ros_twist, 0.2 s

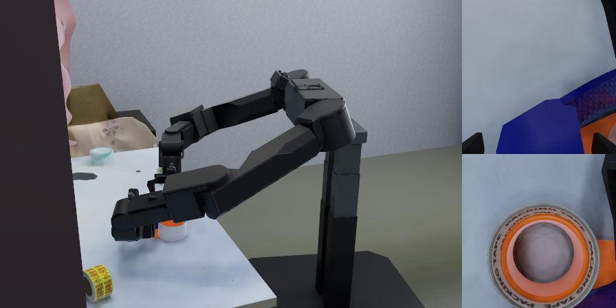R 543 89 92, 2 42 -91, 100 -3 1, 99. L 641 111 46, -15 -92 -35, -99 15 1, 63. Base. Camera 545 1592 796, -11 -93 -34, -99 12 0

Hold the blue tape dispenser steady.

right_twist: {linear: {x: -0.004, y: 0.001, z: -0.004}, angular: {x: -0.01, y: 0.01, z: 0.00}}
right_gripper: {position: 0.099}
left_twist: {linear: {x: 0.002, y: -0.001, z: 0.003}, angular: {x: 0.00, y: 0.00, z: 0.00}}
left_gripper: {position: 0.064}
cmd_vel: {linear: {x: 0.000, y: 0.000}, angular: {z: 0.00}}
